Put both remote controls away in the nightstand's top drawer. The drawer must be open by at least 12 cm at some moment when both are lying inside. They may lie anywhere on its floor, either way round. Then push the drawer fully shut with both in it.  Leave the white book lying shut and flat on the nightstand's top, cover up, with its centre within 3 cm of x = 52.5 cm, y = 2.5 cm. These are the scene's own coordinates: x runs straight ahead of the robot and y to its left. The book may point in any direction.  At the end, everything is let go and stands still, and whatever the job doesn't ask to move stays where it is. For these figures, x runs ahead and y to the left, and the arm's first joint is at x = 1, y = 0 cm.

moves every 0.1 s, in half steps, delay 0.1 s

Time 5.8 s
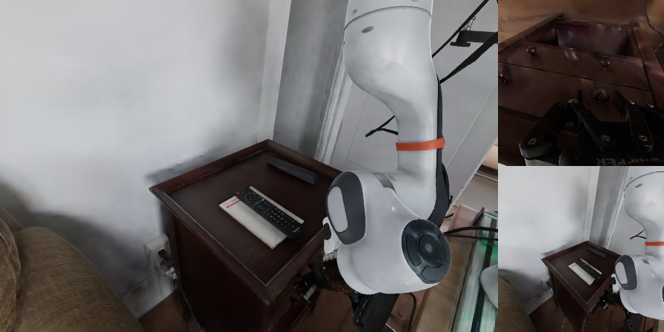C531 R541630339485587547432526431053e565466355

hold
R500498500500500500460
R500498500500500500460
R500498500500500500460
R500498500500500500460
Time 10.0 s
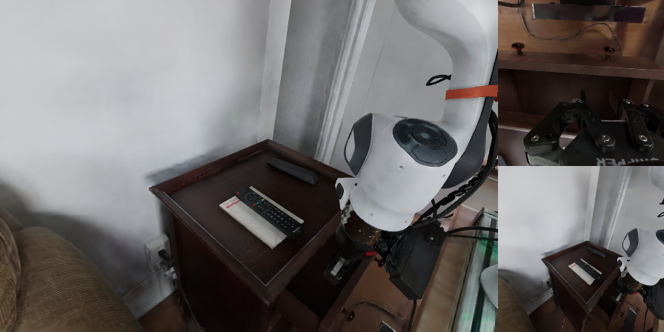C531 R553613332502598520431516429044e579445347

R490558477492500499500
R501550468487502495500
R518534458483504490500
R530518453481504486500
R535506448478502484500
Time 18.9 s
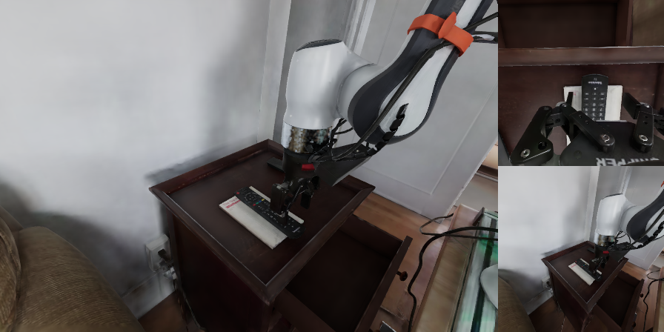C531 R531595352505600495427500431079e593437344

R496546500
R490544499
R486538497
R486532497501502506500
R486528499501502506500
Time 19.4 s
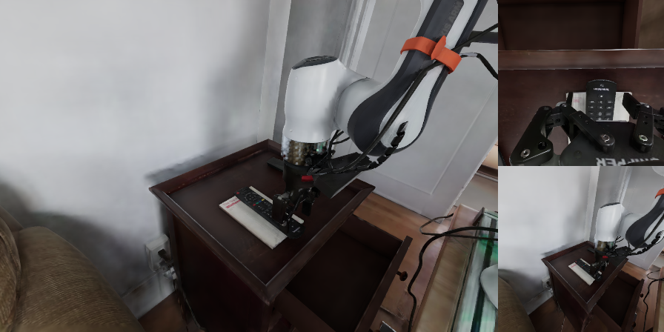C531 R533601352507600495428502431079e590441348

R486526499501502506500
R486524499499504506500
R486520499499504506500
R488514499499502506500
R488510499
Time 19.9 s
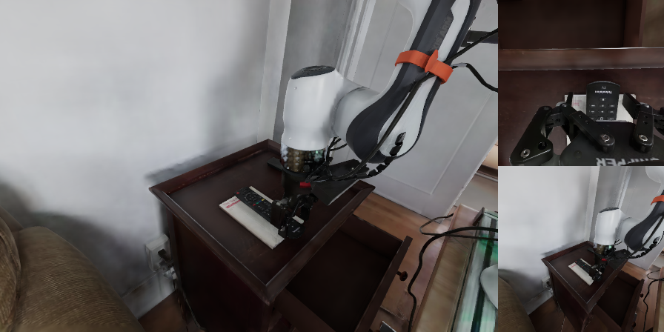C531 R533605352507600495428502431079e588444351

R488506497
R488504497
R488504497
R488504499
R488504499
R492504499
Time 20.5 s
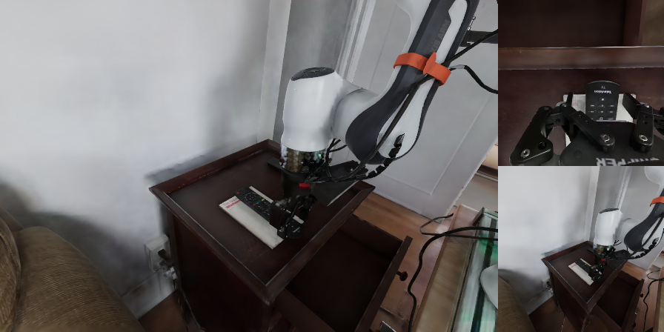C531 R532605352506600495428501431079e587444351

R494504499
R494504499
R494504499
R494502499
R494502499
R496502498
R496502498
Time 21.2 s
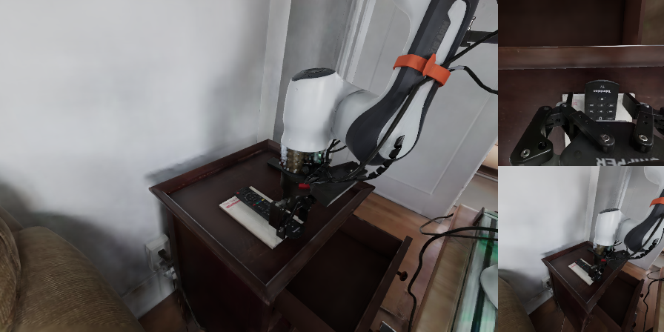C531 R532605352505600495427500431079e587444351

R496502498
hold
hold
hold
hold
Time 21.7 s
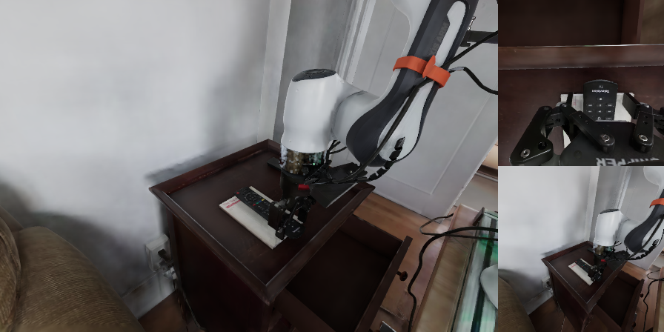C531 R531606352505600495427500431079e586444351

hold
R500500502500500500460
R500500502500500500460
R500500500500500500460
R500500500500500500460
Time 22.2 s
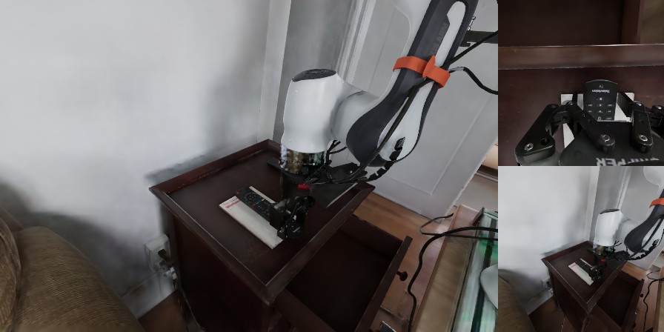C531 R531606352505600495427500432061e586444351

R500500500500500500460
R500500500500500500460
R500500500500500500460
R500500500500500500460
hold
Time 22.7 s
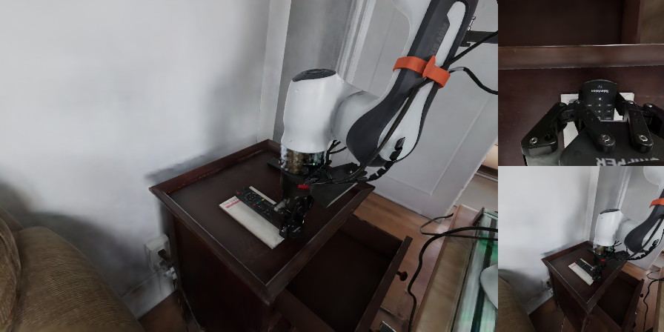C531 R531606352504600495427500432050e588443350

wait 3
R504456498
R507412493
R531376483495498490490
R566354476494494478490
R605368466489488465490
R631392458486486455490
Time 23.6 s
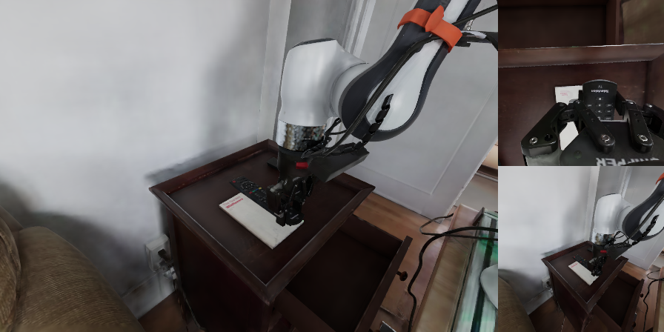C531 R529592349505599488426495433050e594437345

R638420451483484451490
R632438450479484452490
R605456458483488463490
R597456459481490464490e491476428
R598454455479490464490
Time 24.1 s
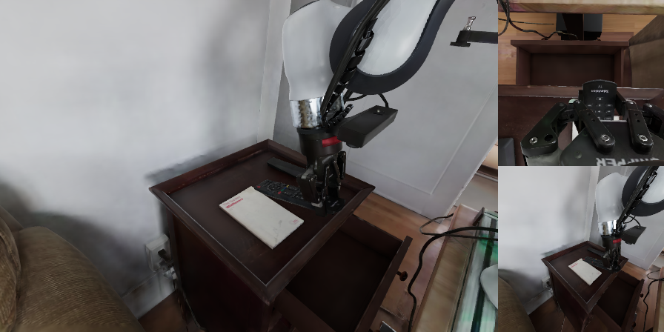C531 R546579342530593479432506427050e599427329

R583456460481492468490
R581450460479490468490
R582446456477490464490
R569450459479492468490
R568446455477492468490
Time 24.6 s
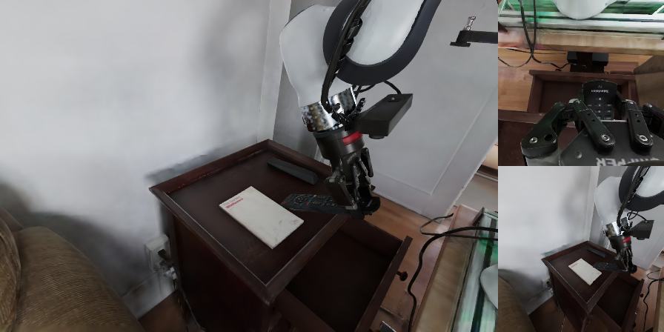C531 R561573336550582471437511423050e599426324

R574442449475492466490
R564448454477492470490
R564448452475494468490
R562448452475494468490
R560448452473494470490
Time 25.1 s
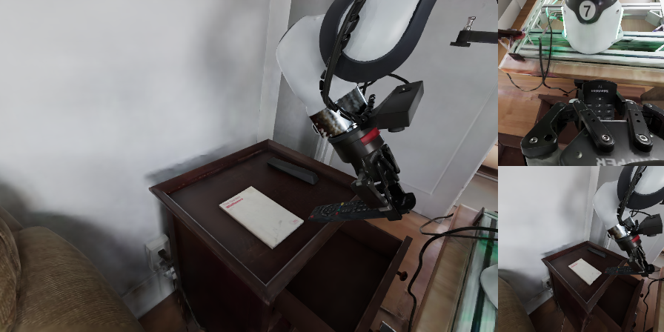C531 R572567331563570466442513419050e598426325

R543460464478496478490
R537464468480496480490
R536464473482496482490
R536466475482496482490e497504510
R534468477484496483490
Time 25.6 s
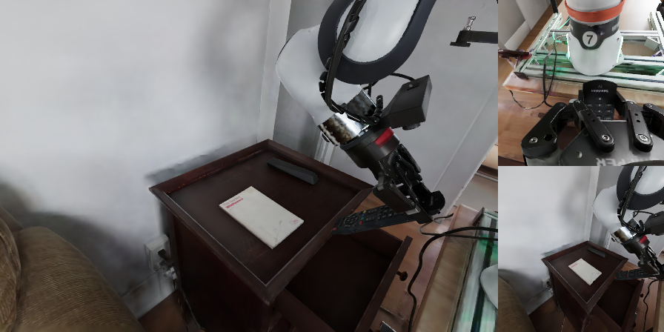C531 R578563326571559462445513417050e598426326

R532470479484496483490
R530470479485496485490
R528470481485496485490
R528470481485496485490
R527472483487498487490
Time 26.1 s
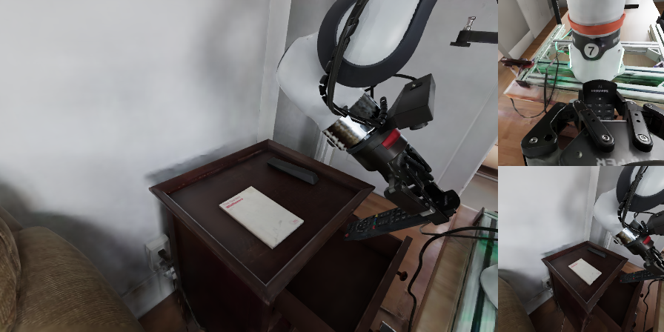C531 R582560324575553461447513416050e598427328

R523476486487498489490
R519478488489498491490
R517478488489498491490
R515478489491498493490
R513478489491498493490
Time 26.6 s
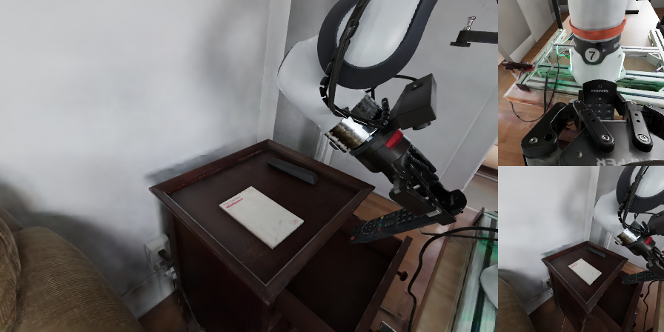C531 R583560323577551461448512415050e598427329

R513480491491498493490
R513480491491498493490
R513480491491498493490
R513480491491498493490
R513480489491498493490
R509482491491500495490
R505488493494500497490
R503490494
R501490494
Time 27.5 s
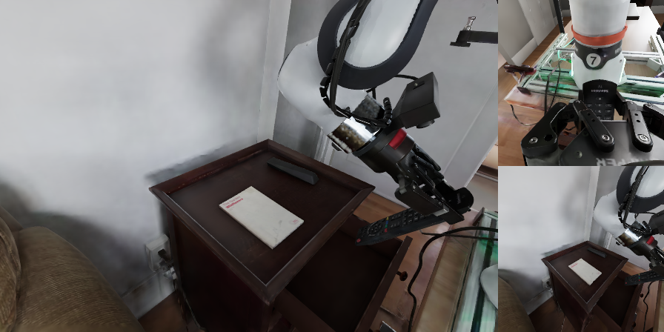C531 R585558322578548460449512415050e598427329

R502492496
R502492496
R502492496
R502492496
R502492496
R500492496
R498494496
R498496496
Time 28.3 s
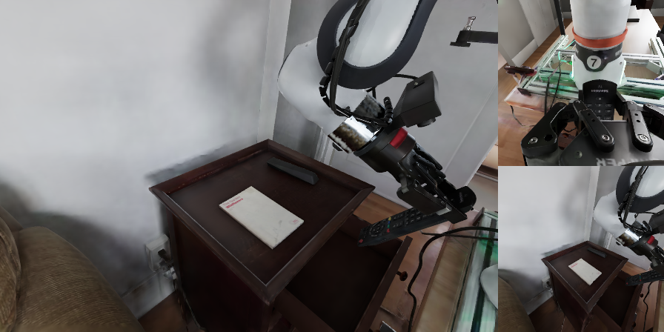C531 R585557322579547460450511414050e598428329

R498498496
R497498494
R497498494
R496528498502502504490
R492558501503502506490
R490574503505502508490
R486594501505502510490
R484604499507502511490
